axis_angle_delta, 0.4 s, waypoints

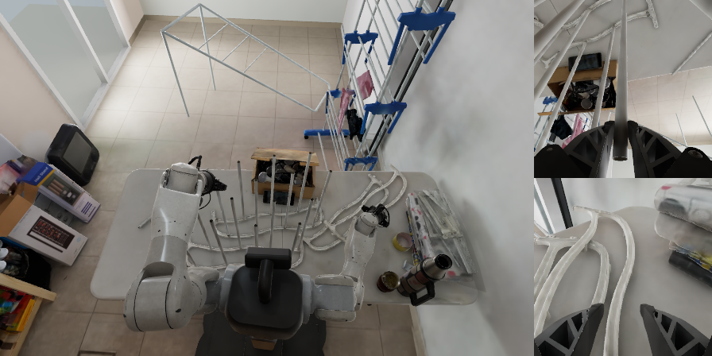R 518 -553 75, 62 -56 -55, -67 -74 0, 36. L 363 206 519, 57 -13 -81, 22 97 0, 12. Camera -193 -2 1379, 56 2 -83, 6 -100 1

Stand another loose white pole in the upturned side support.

right position: 0.0 0.0 0.0; rotation: -0.04 -0.07 -1.00 0.1
left position: 0.3 0.2 -0.1; rotation: -0.90 0.30 0.32 0.1; gripper: 0.0
